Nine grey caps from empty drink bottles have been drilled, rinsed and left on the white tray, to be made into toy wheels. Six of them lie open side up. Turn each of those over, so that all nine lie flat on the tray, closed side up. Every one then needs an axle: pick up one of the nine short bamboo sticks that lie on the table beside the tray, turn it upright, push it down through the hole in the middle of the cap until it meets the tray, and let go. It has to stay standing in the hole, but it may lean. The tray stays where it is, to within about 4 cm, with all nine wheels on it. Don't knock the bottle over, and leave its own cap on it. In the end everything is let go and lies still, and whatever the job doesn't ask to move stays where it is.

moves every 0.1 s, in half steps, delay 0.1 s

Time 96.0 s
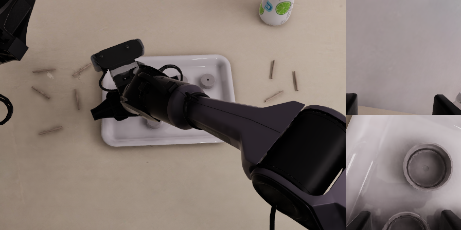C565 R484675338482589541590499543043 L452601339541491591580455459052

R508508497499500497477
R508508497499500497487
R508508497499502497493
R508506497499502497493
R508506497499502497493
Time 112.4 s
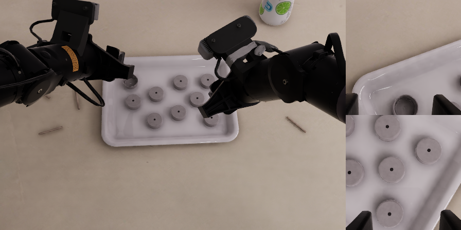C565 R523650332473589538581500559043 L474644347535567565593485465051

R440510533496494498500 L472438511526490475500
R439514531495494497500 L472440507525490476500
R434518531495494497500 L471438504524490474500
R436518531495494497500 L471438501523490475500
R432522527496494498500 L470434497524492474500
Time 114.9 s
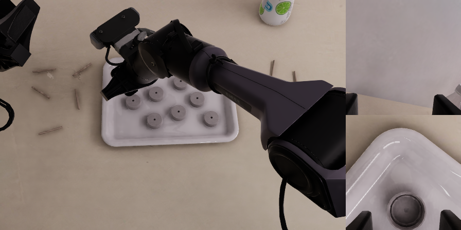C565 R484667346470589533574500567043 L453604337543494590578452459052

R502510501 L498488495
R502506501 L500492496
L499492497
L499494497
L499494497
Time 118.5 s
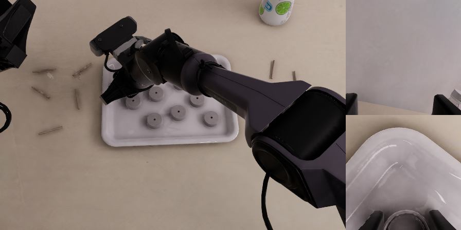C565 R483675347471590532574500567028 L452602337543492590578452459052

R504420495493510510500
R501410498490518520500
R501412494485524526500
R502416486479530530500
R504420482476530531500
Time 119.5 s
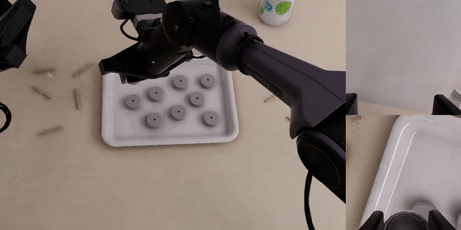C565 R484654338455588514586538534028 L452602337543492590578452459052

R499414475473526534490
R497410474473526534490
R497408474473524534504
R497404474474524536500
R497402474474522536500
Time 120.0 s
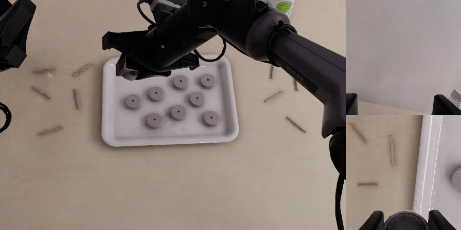C565 R483642333442581506581558512028 L452602337543492590578452459052

R499398475473522538490
R500396473473520538504
R501392474473518538500 L512496488503506499500
R500390471473516538500 L526492477504512495500
R501390474475516539490 L544484459509520491500
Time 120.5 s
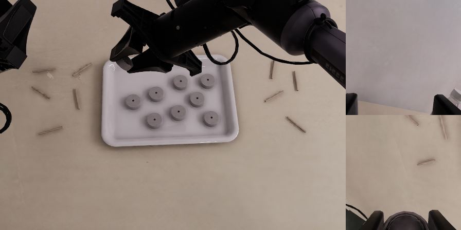C565 R482625328424565500564576485028 L453602336544492589577452458052

R503390475477514538490 L556476443513526486500
R505410480484510530504 L548476450512524488500
R507412481484510528500 L547474443513524486500
R508410479484508530500 L548472437511526485500
R510414480484508528490 L545474439511526485500
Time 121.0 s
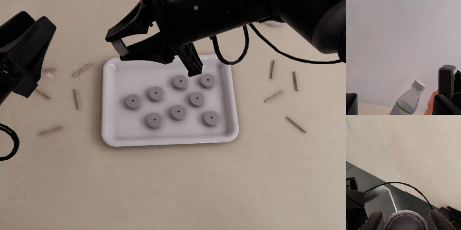C565 R482610325413549499546583468028 L464599325557482580566451443052

R510406478485508531490 L543472438512526484500
R513404477485508531504 L541472438512526484500
R513408477486506529500 L538474439511526485500
R501410470488504530490 L539462455510524483500
R492412461488500530490 L544452468511522481500
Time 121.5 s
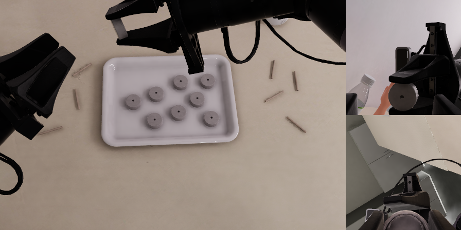C565 R483596322405533499530585456028 L472594313567472568551450430052

R487432463492500521504 L536456484510514485500
R485450466496498513500 L523464498508508488500
R485466471501496507490 L514474509506502492500
R487474476502498505490 L513478511507500495500
R492474480502498505504 L511480510506500496500
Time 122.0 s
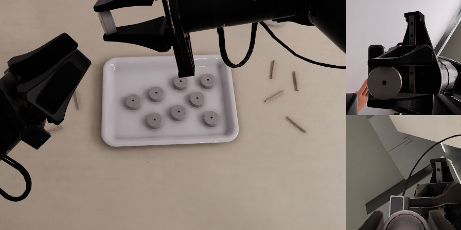C565 R480591317403525496524584452028 L477590311570465562542450425052

R495474487 L505482507
R500474491504502506490 L504486506
R502474492505502504490 L503488504
R502476492505502504504 L503490504
R501476494505502504500 L502490505
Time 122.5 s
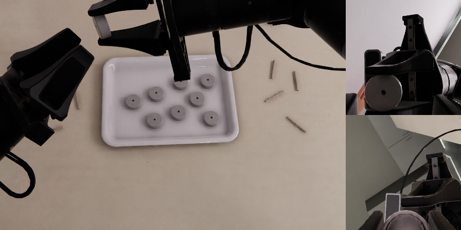C565 R479590317403525496524584452028 L478588311570464562542450424052

R501480494503502504490 L502492505
R499486497 L501494503
R500494500502502501504
hold
R500500500500500500490
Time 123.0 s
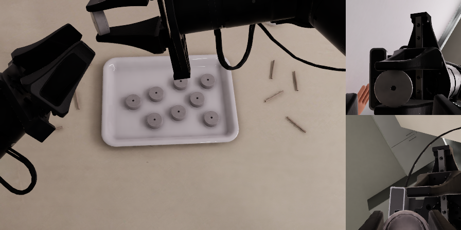C565 R479587316403523497522586453028 L478587312570463562542451424052

hold
R500500500500500500504
hold
R500500500500500500490 L510494511500500500495
L522490524498500499495
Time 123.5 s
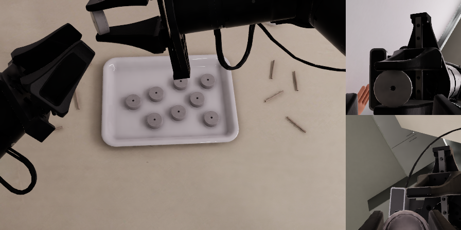C565 R479587316403523497522586453028 L479587312569463562542451424050

R500502500500500500504 L527488526498500499493
L525490523
R500500500500500500490 L516498517
L512502512
R500500500500500500504 L507506508
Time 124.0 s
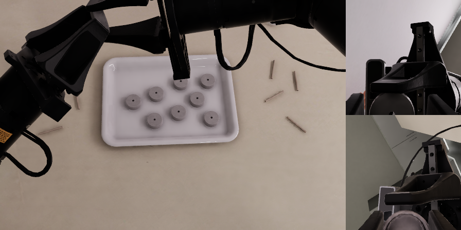C565 R479587316403523497522585453028 L483584316569461561541451423044

L505506504
R500500500500500500490 L504506502
L504508502
R500500500500500500504 L502506501498500504477
L502506501498500504477
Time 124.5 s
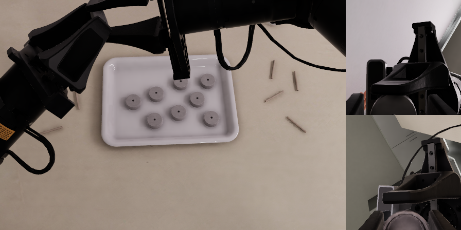C565 R479587316403523497522585453028 L483584317569462562541451423038

R500500500500500500490 L502506501499500502488
L503504499499500502493
R500500500500500500504 L503504499499500502493
L502504501499500502493
R500500500500500500516 L502504501
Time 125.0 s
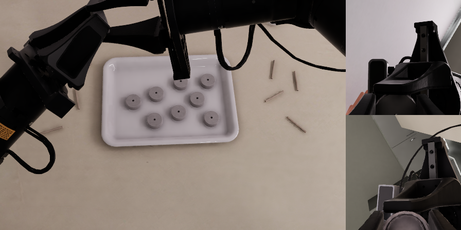C565 R479587316403523497522585453028 L483584317569462562541450424029

R500500500500500500516 L503504499
R500500500500500500511
hold
L497498501
L497498501
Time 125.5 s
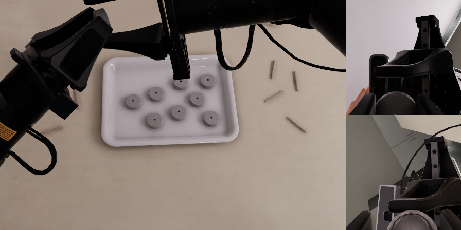C565 R479587316403523497522585453043 L484585317570464562542451424029

L497498501
R515504514501502498500 L482508491500500500490
R531506528501504498500 L468520483497500501490
R543530536497506488500 L470540492490496511490
R548556539492508479500 L480552506487492518490
R539564530490506475500 L486550515486492520490
R533580520486504469500 L496552536483488525490
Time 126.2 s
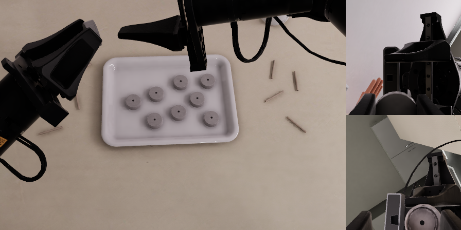C565 R486591322404529502525583451043 L480592317569472566548449428029

R529592514482502465500 L506554552484488530490
R526586510482502467500 L511544552486488529490
R530590512483504465500 L513546557486488529490
R534592512482504463500 L514548560484488530490
R532582511484504468500 L509544555485490526490
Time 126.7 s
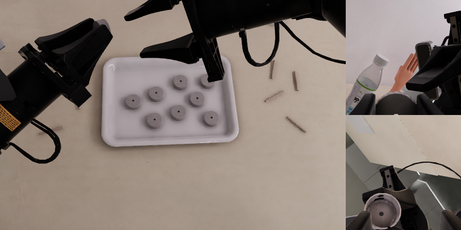C565 R490605323412547500538573443043 L481601326568490572561453436029

R539584512483506465473 L511546552483490527490
R544586514484508464473 L511550552482490529490
R540578513487508467485 L510544545484492528490
R547580514488510465500 L509550542482492529490
R553584514487510463500 L511554543481494531490
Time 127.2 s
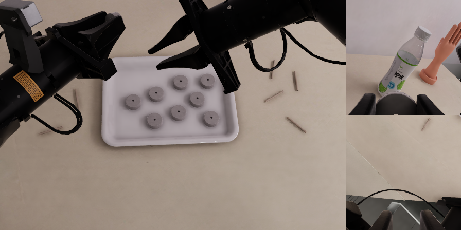C565 R497620324425566498551557436017 L483612337563514577574460446029

R549576514488510465500 L509548537483494525490
R554578517489512464500 L506550534483496527490
R560580518490514462500 L507554532482496529490
R554568517492512465500 L505546527483496525490
R560570518493512463500 L506550525483498527490
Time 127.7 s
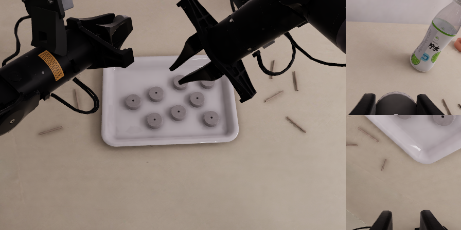C565 R506633325441581497558540429017 L484623345556535575583469453029

R568572519492514461500 L504554524479498530490
R560564518494512466500 L504546520482498524490
R567564519495514464500 L504550515480500528490
R574564522497514461500 L502552514480500528490
R567556519497514465500 L502544510482500524490
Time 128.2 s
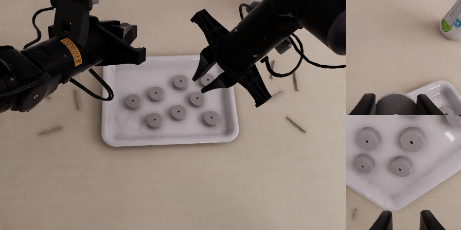C565 R517644328460592498561524424017 L485634349547554570588479457029

R572556521498514463500 L501548507479502525490
R578556522499514460500 L500550504477502529490
R568548519499512466500 L501542503482502524490
R576548523500514462500 L499544497479504525490
R583548526504516460500 L497548496475504528490
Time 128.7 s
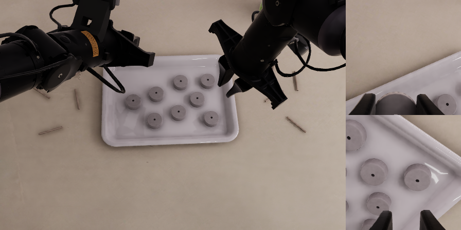C565 R529652331481598499559511420017 L485644350536571560590489459029

R573540524503512466500 L499538497480504524490
R576538526507512463500 L498544490477506525490
R578536526507512463500 L497548488477506525490
R573532524506512465500 L499542488479506521490
R559538520504510473500 L499544488484504515490
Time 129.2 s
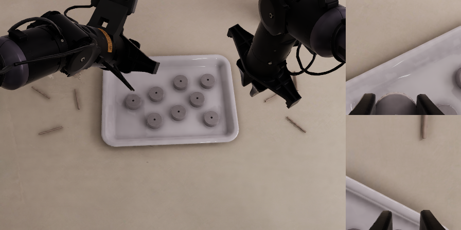C565 R542658335504600504554501416017 L484654349525585547590498456029

R548540516503506479500 L500540491489502510490
R538542514503506484500 L502538492492502507490
R534538512502504486500 L501532494493502505490
R531532510502504487500 L500524496496502505490
R525524508501502489500 L501512498
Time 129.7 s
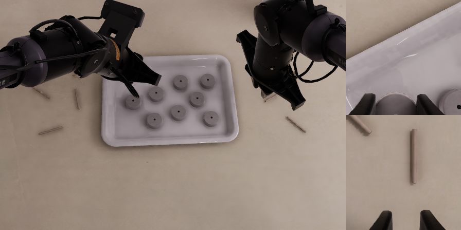C565 R547664337512599506552499415017 L483661347521589541589500455029

R520522505500502491500 L501510498
R517524502501502494500 L501510498
R515526501 L503512499
R515528501 L501516498
R514526502 L500516496
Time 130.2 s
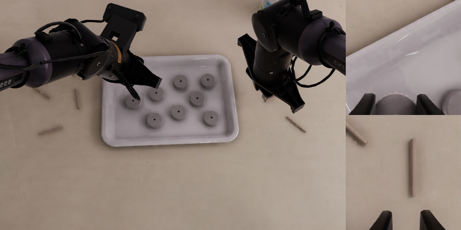C565 R548667338514599507551498414017 L484664348521589541589500454029

R514520502 L498512495
R515514501 L498508495
R515510501 L500504496
R515510501 L498504495
R514510502 L498504495
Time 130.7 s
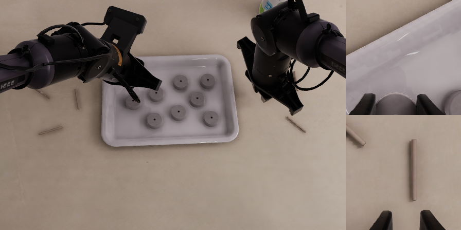C565 R548669338514599507551498414017 L484665347521589541589500454029

R514508502 L498502495
R513508502
R509504500
R504502500
hold
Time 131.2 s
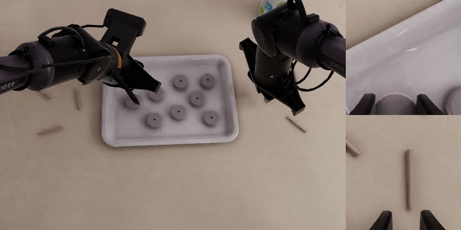C565 R550670338516598506551497414017 L483666347520589540589500454029

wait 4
R508506502500498500500 L501512503
R518512504 L501526503497500501490
R518512504 L500526500
R510514503 L498534499
R504514502 L498534499
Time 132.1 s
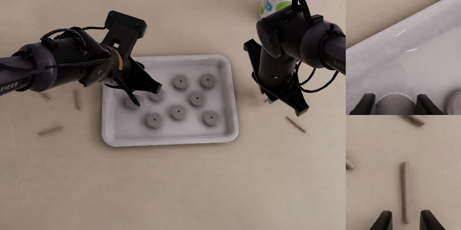C565 R552671338516598506550497414017 L484668347521589540589500454029

R500512500 L497530501
R500514500 L496526500
R500516500 L496524500
R500516500 L496522500
R498516499 L496520500
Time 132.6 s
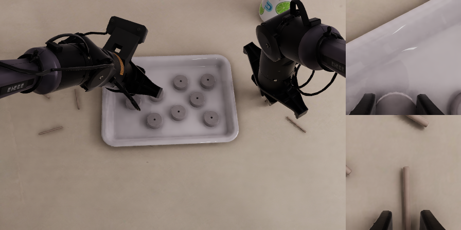C565 R552674338516598506551497414017 L484672347521589540589500454029

R498516499 L496516500
R500514500 L496514500
R500512500 L496512500
R498510499 L496512500499500502514
R499510497 L496510500499500502508
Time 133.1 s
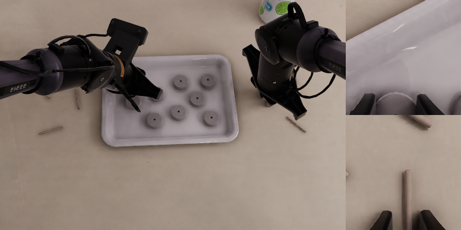C565 R553675339516598507551497414017 L484673347521589540589500454032

R499510497 L497506501
R499510497
R499510497
R499510497
R499508497
R499508497498498499483
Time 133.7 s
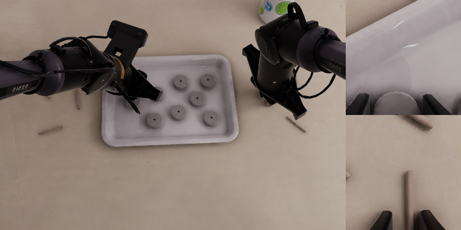C565 R553675339516598507551498414017 L484674347520590540589501454037

R500508496498498499483
R502508492496498498494
R503508488495500497500
R503508488495500497500
R503506490
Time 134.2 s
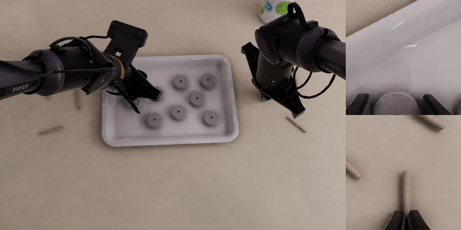C565 R552676340516598509552500415002 L484674347520590540589501454037

R503506490
R503506490
R503506490
R502506492
R502506492
R502506492
R503506493
R502506492
R502506492
R502506492
R502506492
R502506492
R502506492
R503488493 L500492500
R503470495 L499484502
R496442494497494501498 L499472502
R485416499503486504498 L499458502
R479414512510484507498 L501458503
R463420522519474511498 L501448498496498498500
R453432524523466513498 L499442493494498499500
